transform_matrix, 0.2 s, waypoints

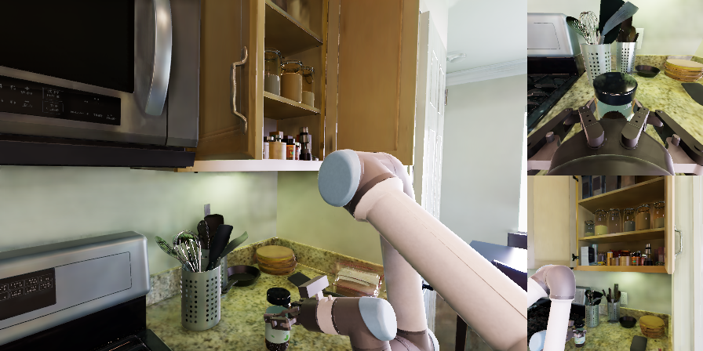R 574 44 93, 94 0 -34, 0 -100 0, 71. Camera 135 583 494, 68 -73 -4, -73 -68 2
matrix: 0.341 -0.002 0.940 0.574 -0.005 -1.000 0.000 0.044 0.940 -0.005 -0.341 0.093; gripper: 0.071

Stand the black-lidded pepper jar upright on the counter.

matrix: 0.344 -0.001 0.939 0.573 -0.006 -1.000 0.002 0.044 0.939 -0.006 -0.344 0.093; gripper: 0.085
